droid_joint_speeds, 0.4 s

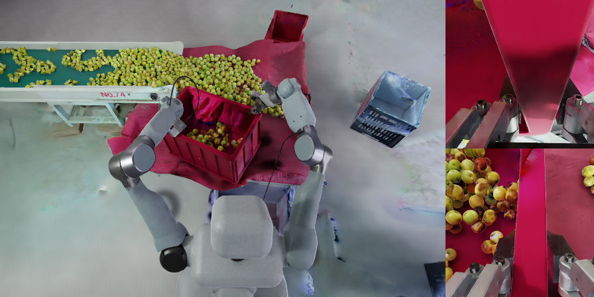R joints 54 76 -118 36 98 -23 -69, 724 -88 614, 21 54 -81, 91 -41 -4, 25. L joints 105 68 -50 -74 -24 -10 63, 620 382 579, 23 38 -89, -82 57 3, 22. Camera -103 44 1624, 51 0 -86, 0 -100 0

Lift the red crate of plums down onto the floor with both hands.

[0.01, 0.01, 0.00, -0.04, -0.01, -0.02, -0.04, 1.00, -0.03, 0.00, -0.01, 0.02, -0.01, -0.03, 0.04, 1.00]
